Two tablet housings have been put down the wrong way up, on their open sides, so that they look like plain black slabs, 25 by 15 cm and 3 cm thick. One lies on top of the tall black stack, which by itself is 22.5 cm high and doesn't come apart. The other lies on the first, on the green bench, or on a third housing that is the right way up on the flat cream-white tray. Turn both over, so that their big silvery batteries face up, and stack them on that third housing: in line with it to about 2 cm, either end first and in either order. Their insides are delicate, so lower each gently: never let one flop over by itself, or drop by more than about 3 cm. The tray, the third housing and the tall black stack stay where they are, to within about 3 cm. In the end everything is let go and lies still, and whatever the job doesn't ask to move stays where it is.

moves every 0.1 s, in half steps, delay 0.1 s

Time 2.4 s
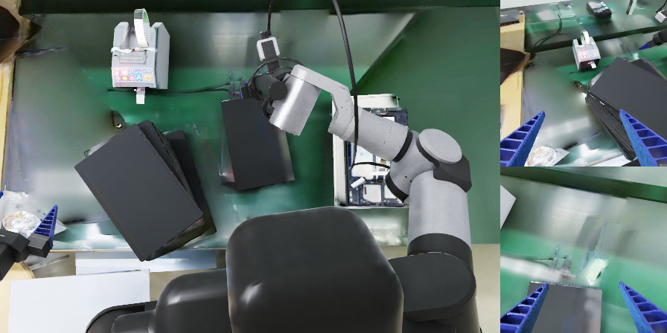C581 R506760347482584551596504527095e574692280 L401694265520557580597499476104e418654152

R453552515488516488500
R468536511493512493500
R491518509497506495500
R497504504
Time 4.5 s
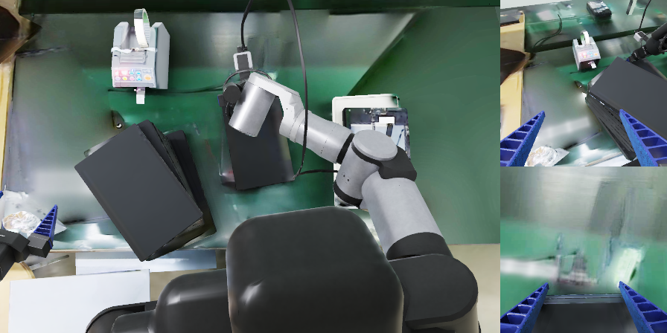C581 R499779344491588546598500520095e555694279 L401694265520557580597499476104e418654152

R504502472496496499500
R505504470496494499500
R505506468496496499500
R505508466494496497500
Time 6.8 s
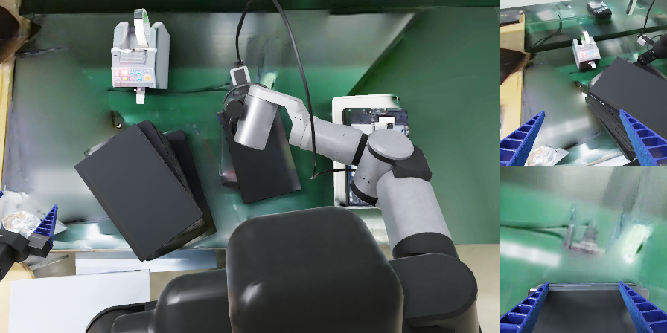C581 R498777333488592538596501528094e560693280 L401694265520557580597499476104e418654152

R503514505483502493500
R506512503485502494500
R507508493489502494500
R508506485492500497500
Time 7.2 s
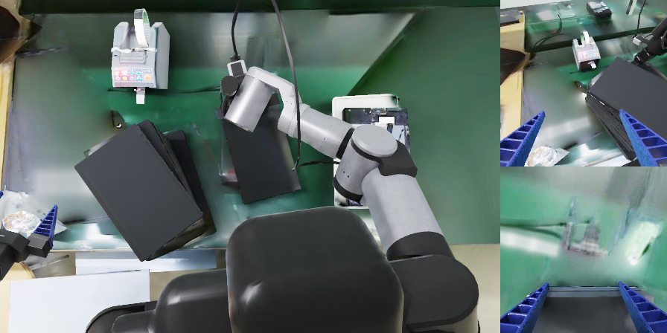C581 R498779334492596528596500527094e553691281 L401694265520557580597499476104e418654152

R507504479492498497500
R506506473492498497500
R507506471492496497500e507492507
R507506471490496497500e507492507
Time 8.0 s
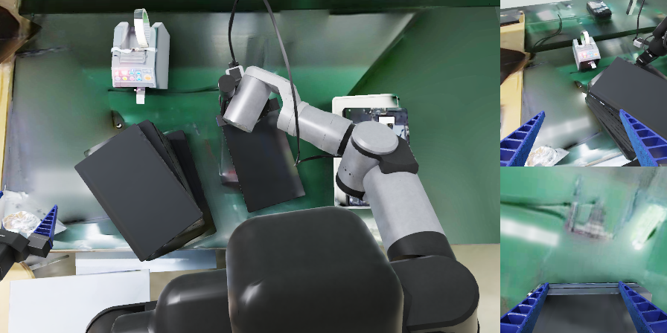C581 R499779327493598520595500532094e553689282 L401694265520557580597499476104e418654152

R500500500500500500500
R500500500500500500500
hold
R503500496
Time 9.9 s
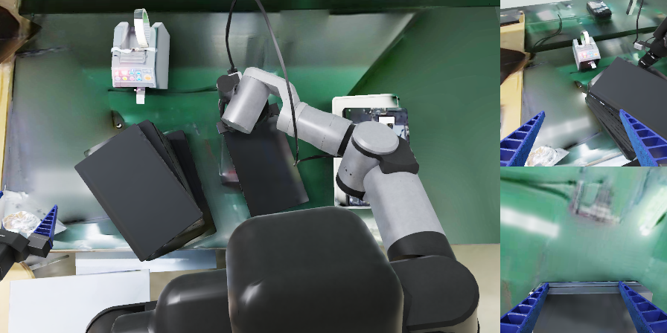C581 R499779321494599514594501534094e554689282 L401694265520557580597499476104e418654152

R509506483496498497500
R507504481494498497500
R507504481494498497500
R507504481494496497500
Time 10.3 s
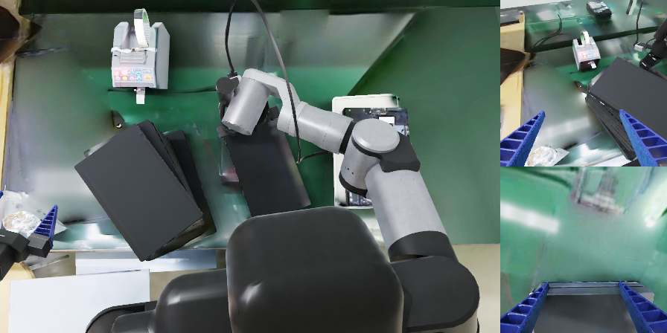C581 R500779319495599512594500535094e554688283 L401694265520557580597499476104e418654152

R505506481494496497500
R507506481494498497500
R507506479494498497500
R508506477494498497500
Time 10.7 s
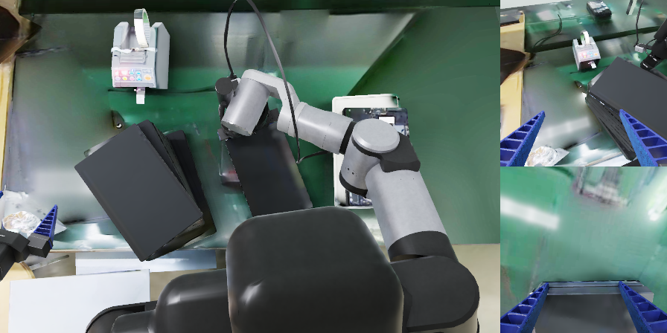C581 R501779316496600509593500536094e554688283 L401694265520557580597499476104e418654152

R505504479494498497500
R508504477494496497500
R508506477494496497500
R507506479494498497500e503494505
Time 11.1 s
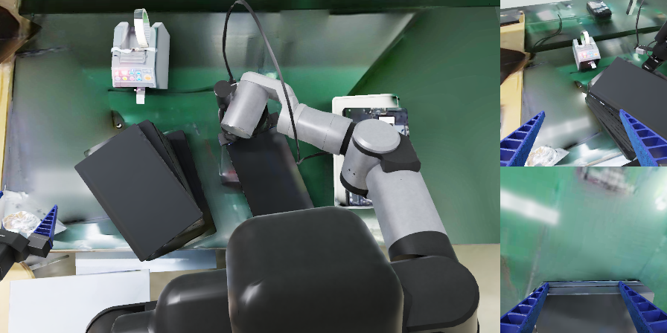C581 R501779313497600507592500538094e555688283 L401694265520557580597499476104e418654152

R508506477494498497500e503492505
R507504481496496497500
R507502481496496497500
R507502481
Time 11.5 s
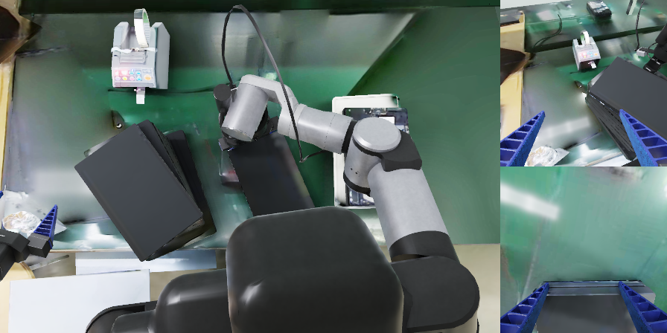C581 R502779310498600504592500540094e555687284 L401694265520557580597499476104e418654152

R507504481496498497500
R507504479
R510506477496496497500
R510506477
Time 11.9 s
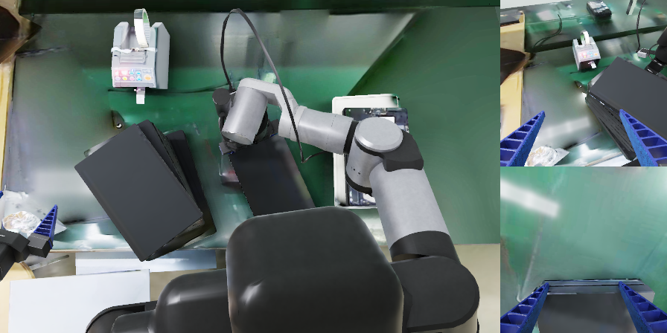C581 R502779307499600503591500541094e557688284 L401694265520557580597499476104e418654152

R509504479
R510506477496496497500
R507504479
R510504477
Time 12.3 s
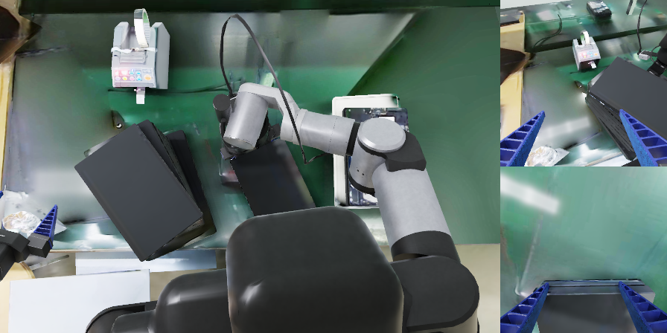C581 R503779304499600502590500543094e558688284 L401694265520557580597499476104e418654152

R510506477496498499500
R507506479496496499500
R510504477
R510504477
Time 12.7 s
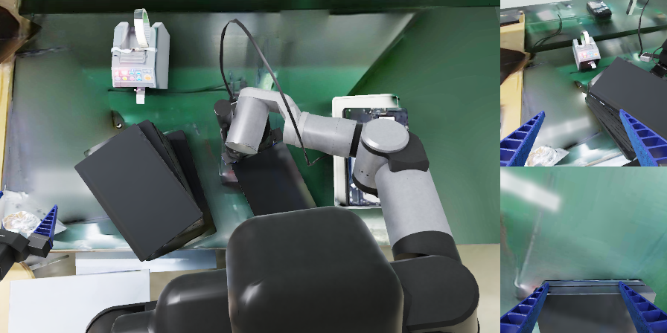C581 R504779300499600501590501544094e560689283 L401694265520557580597499476104e418654152

R509504479498496498500
R509504479
R509504479
R509506479498496498500
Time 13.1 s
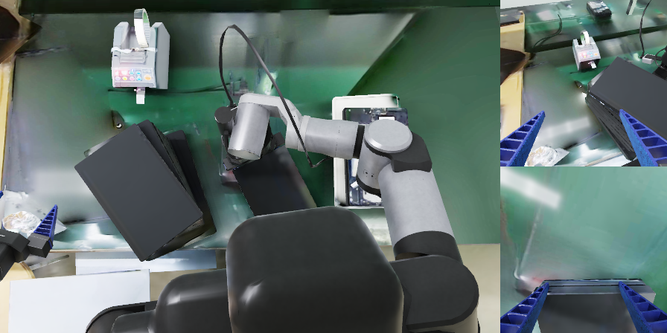C581 R505779298499600501589500545094e562689283 L401694265520557580597499476104e418654152

R510506477
R510504477
R512504477498496500500e512498502
R509504479
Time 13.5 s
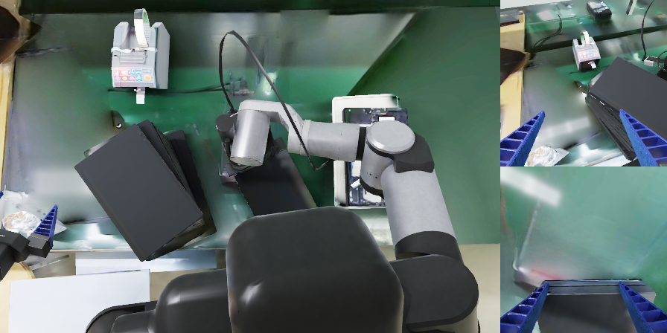C581 R506779294499600500588501547094e563690283 L401694265520557580597499476104e418654152

R509504481
R507504481500496498500
R509504481
R509504483
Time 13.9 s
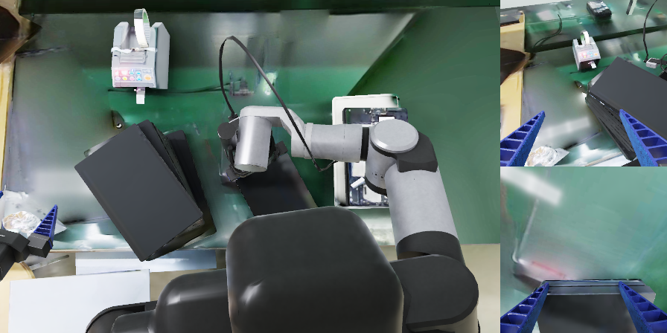C581 R506779291499600501587500549094e565689283 L401694265520557580597499476104e418654152

R508504487
R508504485
R509504483498498500500
R508504485
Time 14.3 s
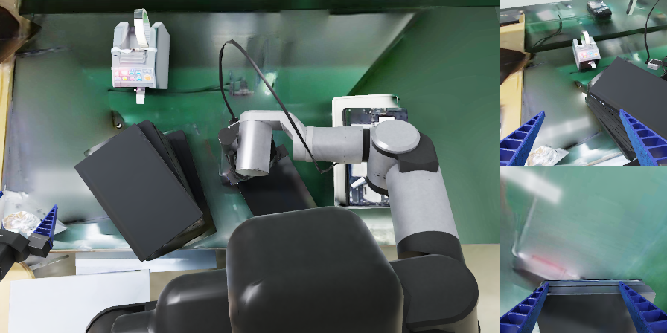C581 R507779290499600501587500549094e566690283 L401694265520557580597499476104e418654152

R508504485498498498500
R508504485
R508504489
R505504491
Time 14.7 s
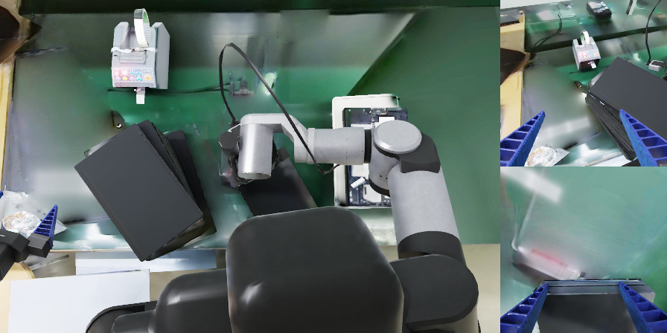C581 R507779288499600501587500550094e566690283 L401694265520557580597499476104e418654152

R505504493
R505504493
R505504493
R505504493
R505504495
R505504497
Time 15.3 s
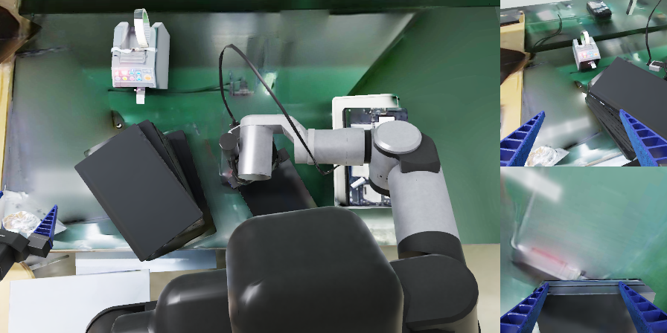C581 R508779288500600501587500550094e567690283 L401694265520557580597499476104e418654152

R503502496
R502502498
R502502498
R503502496
R503502496
R502502498
R502502498
R503502496
R503502496
R505502497
R505502495500498500500
R505502491
R507502491
R508504489500498500500
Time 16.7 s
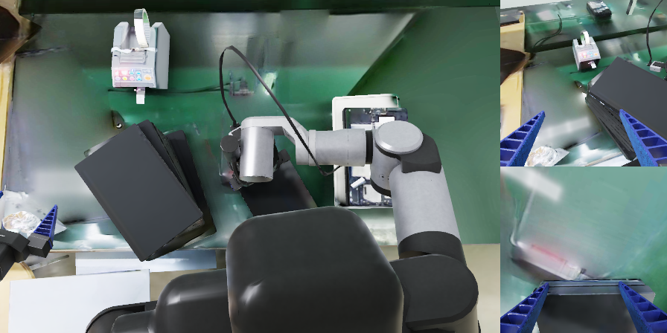C581 R508779287499600501586500551094e568690283 L401694265520557580597499476104e418654152

R508502489
R507502491502498500500
R505500493
R503490496504498503500
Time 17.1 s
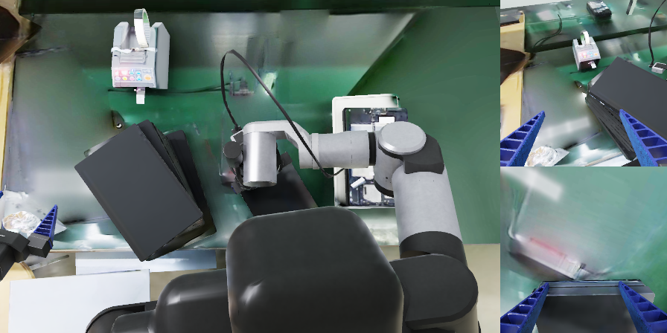C581 R509779285499600502586500552094e570690283 L401694265520557580597499476104e418654152

R500480502506498503500
R495466507513500508500
R492454513520500515500
R491456509525500522500
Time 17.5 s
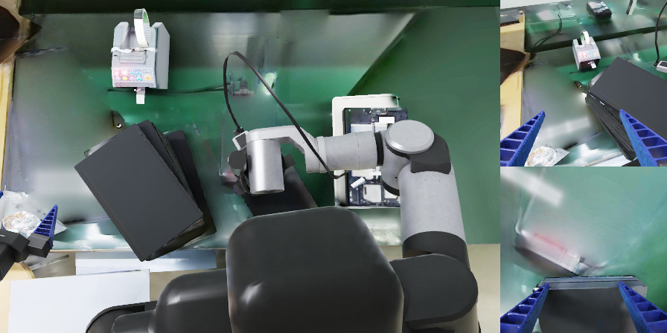C581 R510773286494599510586500552094e575690282 L401694265520557580597499476104e418654152

R492462501530502527500
R493472491529500535495
R492476487526498538495e586522455
R496478487520498540495e594522442
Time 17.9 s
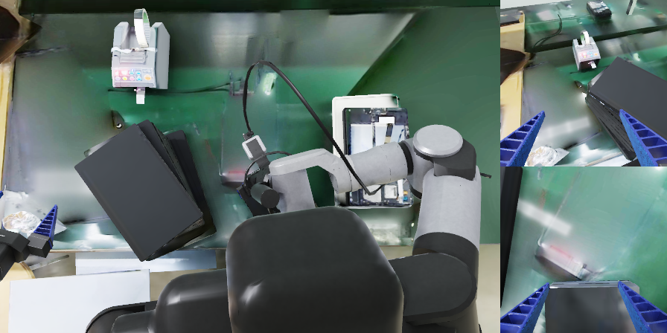C581 R508767287472590533586508551090e590690277 L401694265520557580597499476104e418654152

R496478485518498543500
R500480490515500547500
R498480486511496548500
R506482487505498547500
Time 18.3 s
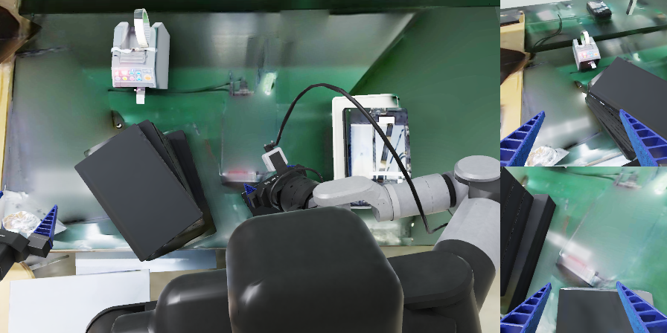C581 R507762284443571541578531555088e609691262 L401694265520557580597499476104e418654152

R513484484499500546500
R535490469488514539494
R556494452477526533494e556492361
R574494428465540529494e549480327
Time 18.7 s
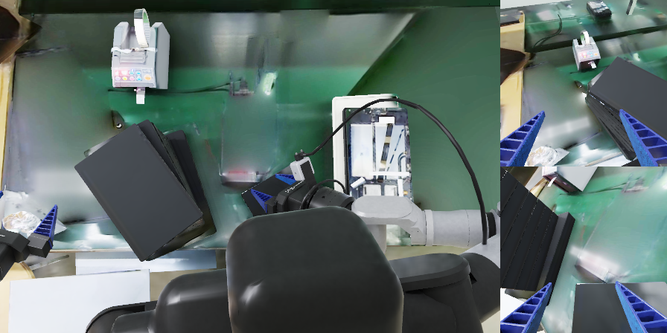C581 R512759277427553542568558545083e622687239 L401694265520557580597499476104e418654152

R592498417458550526500
R597498408456552526500
R599500408454554525500
R599500408456556526500
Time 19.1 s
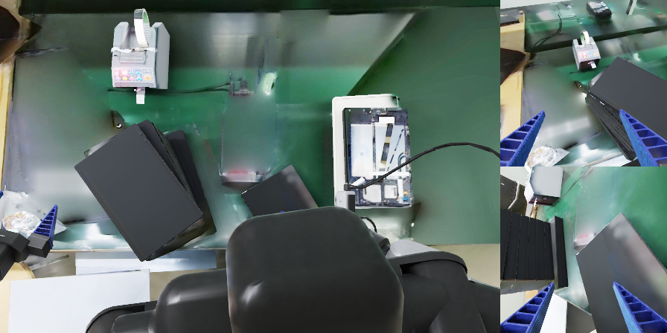C581 R530758258433554550561579496080e624677201 L401694265520557580597499476104e418654152

R605502409458556526500
R597512412464554525493
R584518414472550524493
R543538428493540519490e415502434
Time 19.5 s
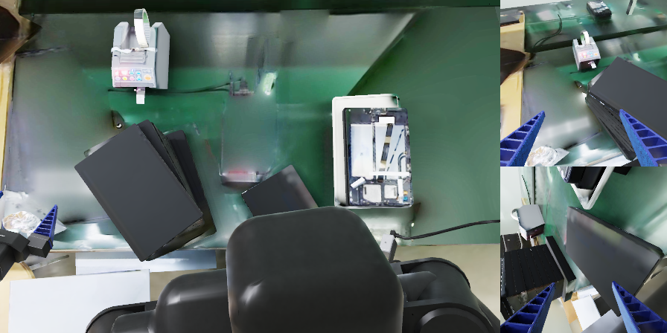C581 R548758240442555560532583455074e609665173 L401694265520557580597499476104e418654152

R511558439512532512494e405550449
R480570460521522505493
R469578477525514498495
R475562492516508498500
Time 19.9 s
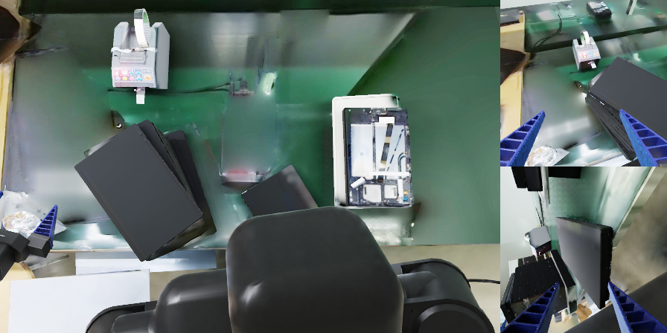C581 R546770231452543577521590463064e592673164 L401694265520557580597499476104e418654152

R488546496506504499500
R498522500
R500508502e507508507
Re512502504
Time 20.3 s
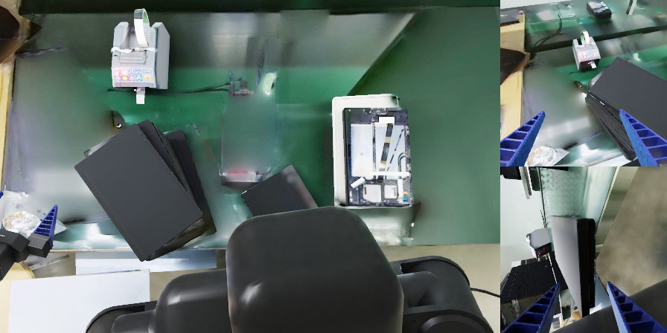C581 R544776231454541579520591465064e585681165 L401694265520557580597499476104e418654152

hold
hold
hold
hold
hold
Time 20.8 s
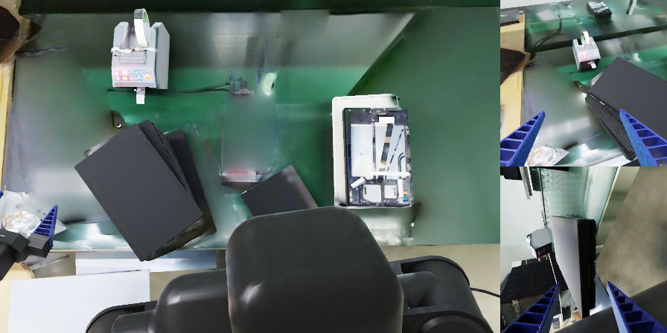C581 R544776231454541579520591465064e586682166 L401694265520557580597499476104e418654152

hold
R501506504
R499512508500498500500
R495516517
R490520523500498500500
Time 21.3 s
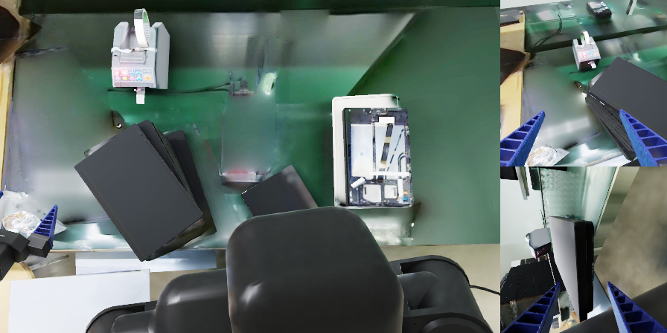C581 R544778232453541578521591465064e587684167 L401694265520557580597499476104e418654152

R486516528
R481512531
R479504533e512514514
R478498535e514510512
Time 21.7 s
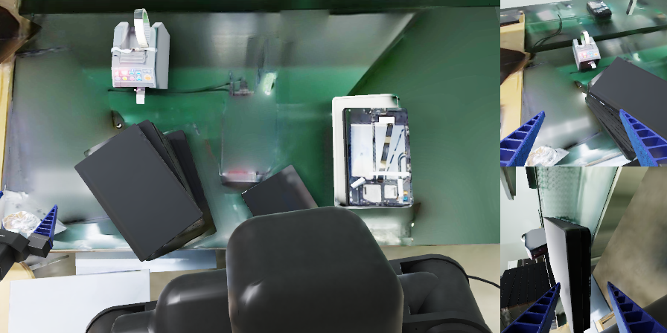C581 R541781238454541578522591465064e587687169 L401694265520557580597499476104e418654152

R480490523
R487486516
R495476507500498500490
R498468500500498500490
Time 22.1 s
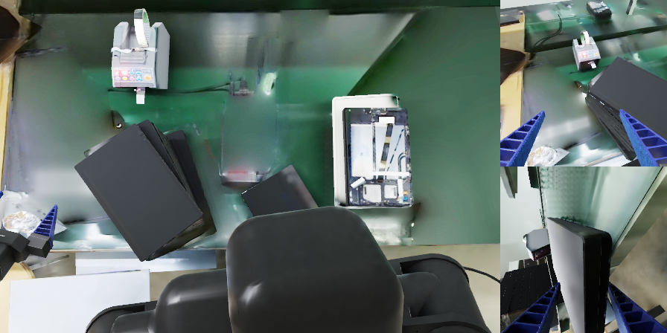C581 R539779242452541578522591465059e589686170 L401694265520557580597499476104e418654152

R498456502500500502488
R495448503500502502492
R493442507502500502490
R491440509502500502493
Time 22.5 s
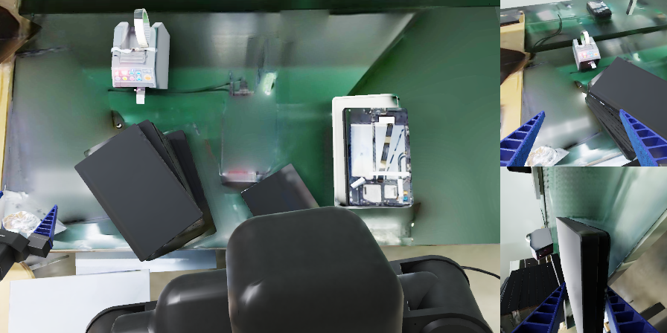C581 R539770242452542577522591465046e591680167 L401694265520557580597499476104e418654152

R490442513502500502487
R490446515502500502490
R492458513502500500476
R493468509502500500480
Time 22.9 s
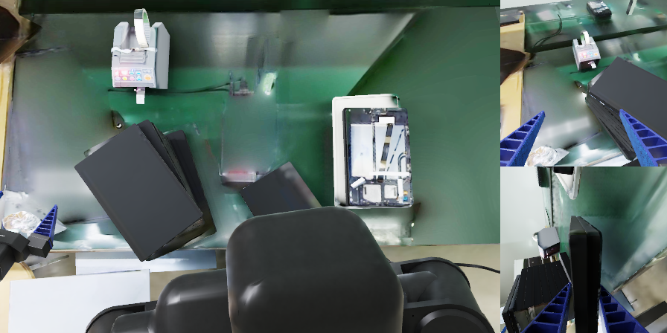C581 R537760244452541578522591466029e593673165 L401694265520557580597499476104e418654152

R493480505500500502472
R496492501500500500474
R498486500500500500474
R500478500500500500474e512482500
